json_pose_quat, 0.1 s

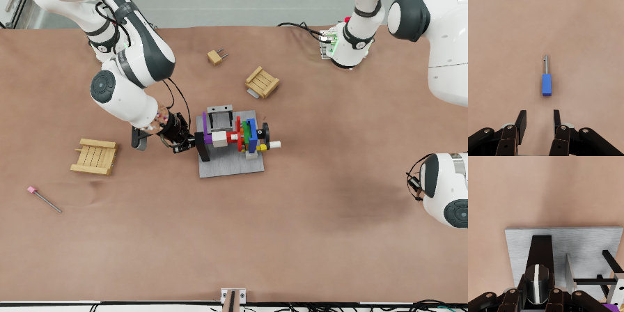R 494 -131 171, -4 34 -94, -99 -11 0, 27. L 643 670 57, -33 40 -85, 79 61 -2, 37. Camera 827 30 932, -34 -2 -94, 0 100 -2
{"right": {"position": [0.494, -0.131, 0.171], "rotation": [0.116, -0.733, 0.657, 0.131], "gripper": 0.027}, "left": {"position": [0.643, 0.670, 0.057], "rotation": [0.247, -0.429, -0.862, -0.112], "gripper": 0.037}}

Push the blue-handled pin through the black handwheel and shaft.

{"right": {"rotation": [0.116, -0.733, 0.658, 0.131], "gripper": 0.000}, "left": {"position": [0.640, 0.685, 0.058], "rotation": [0.260, -0.427, -0.856, -0.128], "gripper": 0.036}}
